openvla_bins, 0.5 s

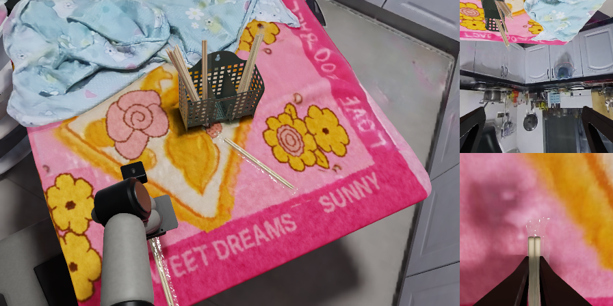R -166 149 778, -17 34 93, 93 -26 27, 9. L -296 -299 491, 55 -6 83, -54 -78 30, 89. Camera 788, 15 -46 -88

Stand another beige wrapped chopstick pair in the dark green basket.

134 108 102 137 122 132 13 128 128 128 128 128 128 252
